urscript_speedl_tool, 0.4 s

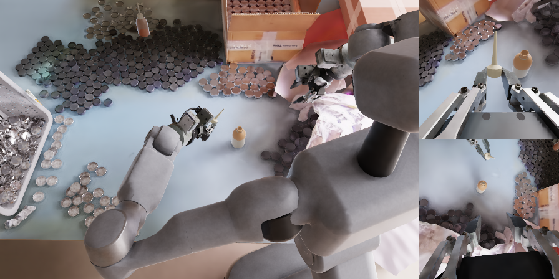R 258 927 725, -40 89 21, -14 -28 95, 47. L 15 1094 741, 48 58 66, 68 22 -70, 23. Camera 1243, 0 85 52, 100 0 0

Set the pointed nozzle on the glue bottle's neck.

speedl(in_tool([0.070, -0.061, 0.024, 0.21, -0.03, -0.44]), a=5) # right
rq_move(121) # right
speedl(in_tool([0.055, 0.037, 0.024, 0.22, 0.43, -0.18]), a=5) # left
rq_move(255) # left
